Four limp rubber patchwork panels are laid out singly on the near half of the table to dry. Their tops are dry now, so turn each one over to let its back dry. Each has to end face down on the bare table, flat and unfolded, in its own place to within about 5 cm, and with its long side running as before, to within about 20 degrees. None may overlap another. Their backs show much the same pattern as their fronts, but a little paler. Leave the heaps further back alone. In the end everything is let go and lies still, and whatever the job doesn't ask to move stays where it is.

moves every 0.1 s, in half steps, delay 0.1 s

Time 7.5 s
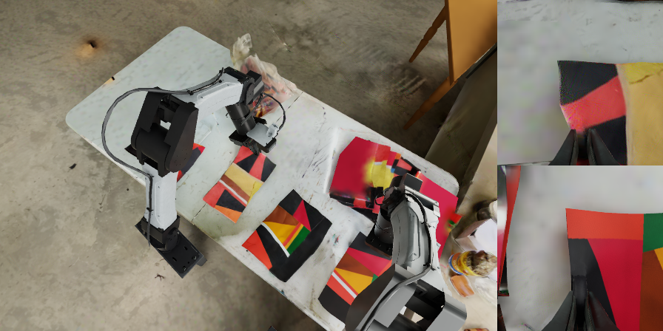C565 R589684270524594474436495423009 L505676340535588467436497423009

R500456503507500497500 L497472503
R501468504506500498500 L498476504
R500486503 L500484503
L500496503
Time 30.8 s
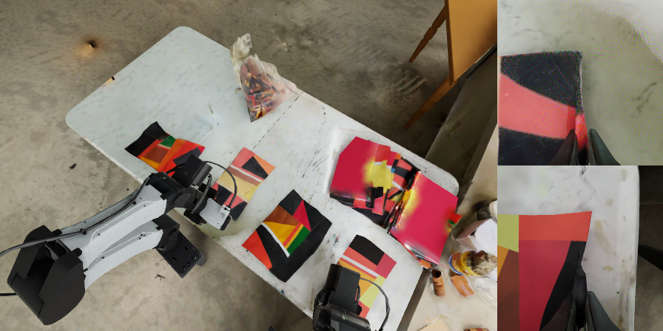C565 R555685229539592493442519421009 L476690297545589499453523415009

R496530495497500505500
R496528495497500505500
R496528495495498504500
R496522495
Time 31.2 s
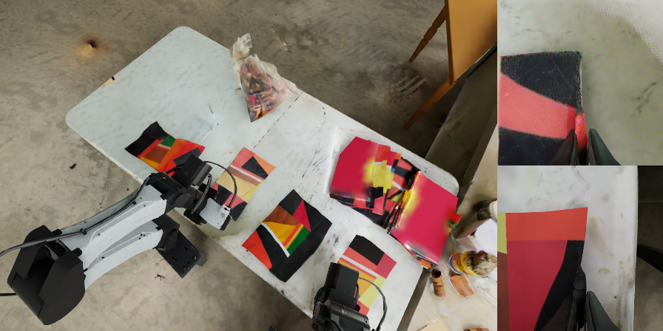C565 R555688229536593491441516421009 L476690297545589499453523415009

R496518495
R496514495
R496512495
R496510495
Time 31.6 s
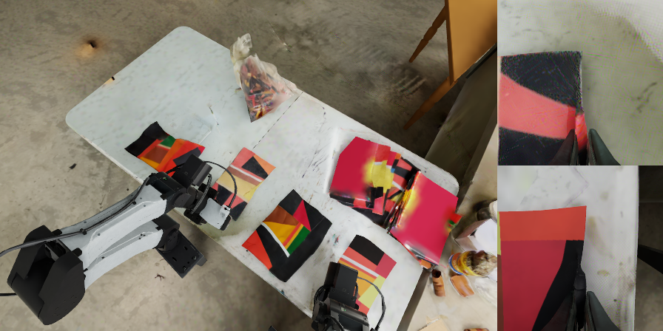C565 R555689229536593490441515421009 L476690297545589499453523415009

R496510495
R496508495
R497506497
R497504497
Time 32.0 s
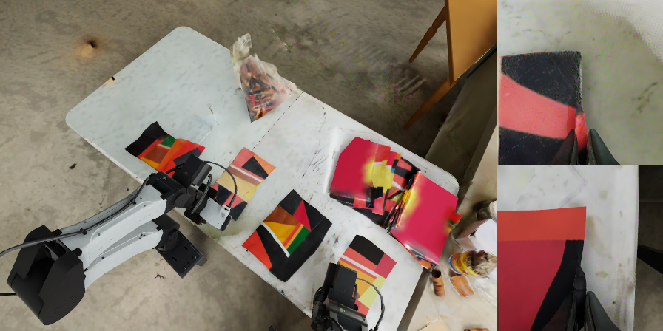C565 R555690228536593491441515420009 L476690297545589500453524415009

hold
hold
hold
hold
R500500497498502501520 L500500500503500500520
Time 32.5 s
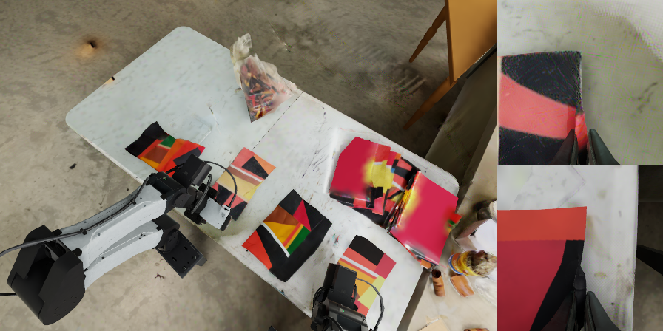C565 R555691228536593490441514420009 L476690297545589500453524415009

R500500497498502501520 L500500500503500500520
R499500498498500501513 L499500498501500502513
R500498500 L496504498
L496504498
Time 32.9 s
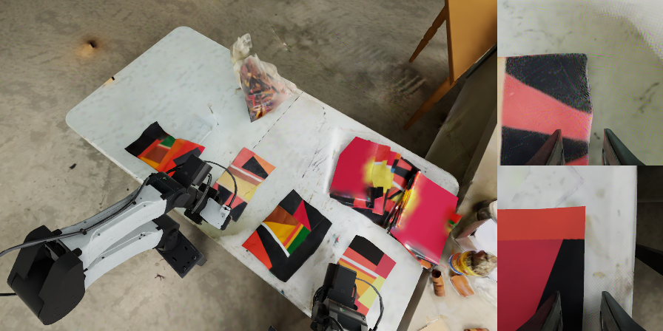C565 R555691228535593490441514420029 L476690297545589500453524415029

hold
R501482504497486505500 L493482503498490501500
R500468510493470511500 L489462506496484501500
R501454517493456513500 L485448510496478501500
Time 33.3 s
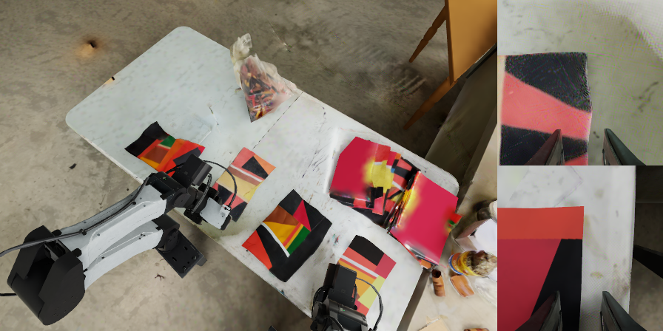C565 R554691228534593489444511418029 L476689297545589500454524415029

R499446521493448513500 L479446512493474501500
R496452524491444515500 L468464511488474504500
R494458525488442514500 L460476511485474504500
R493468533490442516500 L455488518485476504500
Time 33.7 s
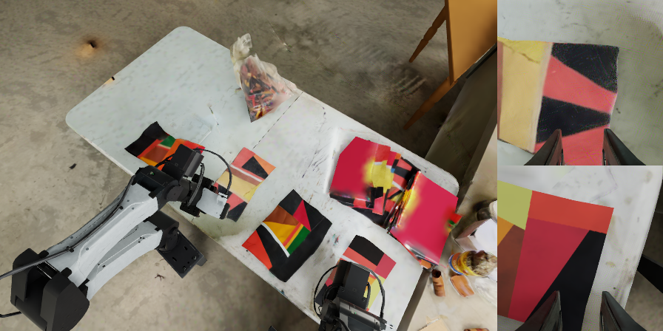C565 R555683231530595494464506407029 L474680303546588509467526409029

R493478542490442516500 L455496521486480501500
R492488547491442515500 L458500524489484499500
R493492552494442515500 L460498527490488498500
R494494556497442512500 L464496529493490495500
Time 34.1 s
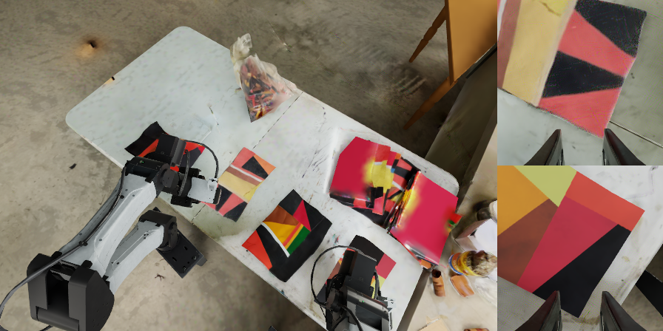C565 R554681236523597495490497401029 L465680309542590512483520404029

R493492562500440513500 L464494532495490494500
R494492566502440512500 L465496533495490494500
R494492569506440511500 L466496535495488494500
R495494571508440509500 L466494538497488493500
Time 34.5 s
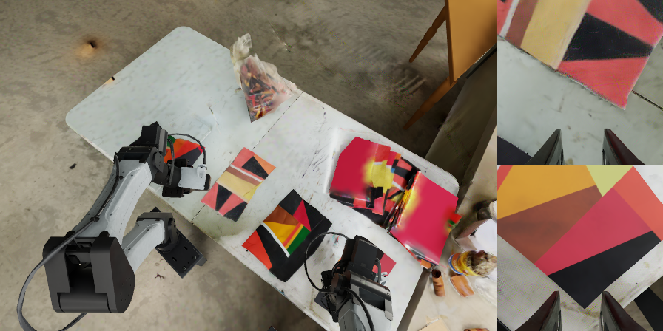C565 R553681242517599496518493402029 L458680315541590513495517402029

R495494571508440509500 L464494539498486494500
R496492575509440508500 L464494542499484493500
R496492575510440510500 L465494543498484494500
R496492575512440508500 L463496543498484494500
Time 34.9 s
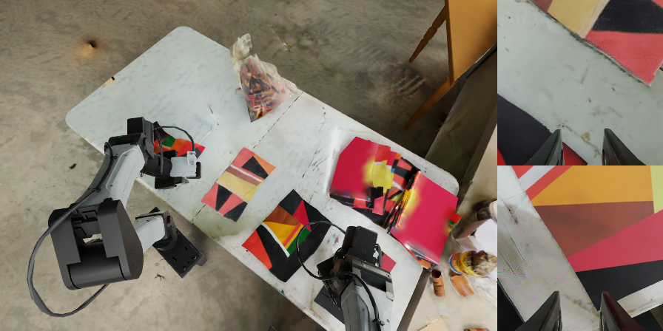C565 R552681250511599499545494411029 L450680322540591515506513401029

R495494573512440508500 L463496543498482494500
R493494575513438507500 L461498544498482494500
R493494575513438507500 L463498543498480494500
R493492575516438507500 L461498544498480494500
